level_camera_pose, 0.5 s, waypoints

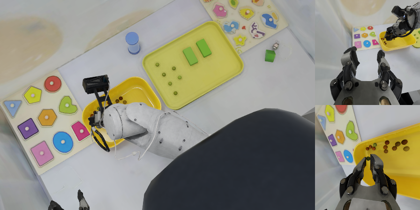R -181 968 147, -46 87 18, 87 40 29, 11. L -227 839 -84, -36 34 87, 92 0 39, 54. Camera 1025, 0 98 19, 100 0 0
R455742287454587518587540529011 L443710229464534587592500539054

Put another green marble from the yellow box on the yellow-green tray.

R466730291453586519586540530003 L443710229464534587592500539055
